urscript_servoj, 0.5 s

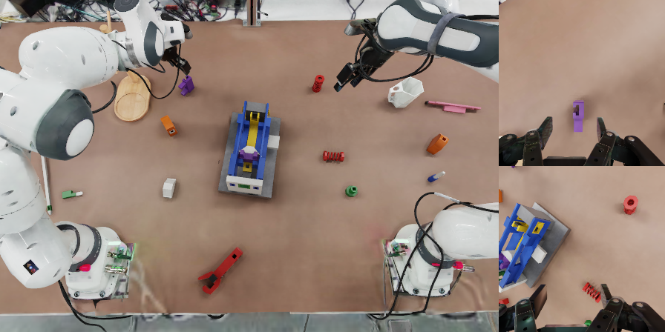R joints -1 -6 21 -128 27 120 -23, 450 -273 273, -12 33 -94, 47 -81 -35, 70. L joints -48 27 28 -111 -31 146 37, 625 273 143, 20 -16 -97, -60 -80 1, 60. Camera -86 22 1039, 34 0 -94, -1 -100 0
servoj([-0.0162, -0.1064, 0.3603, -2.2342, 0.4627, 2.1024, -0.4025]) # right
rq_move(45) # right
servoj([-0.8430, 0.4673, 0.4853, -1.9358, -0.5377, 2.5553, 0.6422]) # left
rq_move(74) # left

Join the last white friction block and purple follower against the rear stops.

rq_move(43) # right
servoj([-0.8069, 0.5610, 0.4335, -1.9255, -0.6117, 2.6213, 0.6793]) # left
rq_move(75) # left
